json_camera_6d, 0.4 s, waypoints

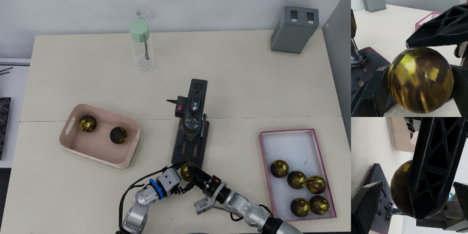R 48 173 998, -80 -50 33, -9 -45 -89, 80. L 49 168 998, 83 -41 38, 54 77 -34, 57. Camera 1079, 1 -39 -92
{"right": {"position": [0.048, 0.173, 0.998], "rotation": [-0.595, 0.740, -0.314, -0.091, -0.450, -0.889], "gripper": 0.080}, "left": {"position": [0.049, 0.168, 0.998], "rotation": [0.155, -0.484, -0.861, 0.538, 0.772, -0.337], "gripper": 0.057}}

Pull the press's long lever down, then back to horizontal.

{"right": {"position": [0.091, 0.172, 0.941], "rotation": [-0.640, 0.736, -0.219, -0.162, -0.408, -0.899], "gripper": 0.081}, "left": {"position": [0.027, 0.121, 1.046], "rotation": [0.179, -0.518, -0.837, 0.607, 0.728, -0.320], "gripper": 0.050}}
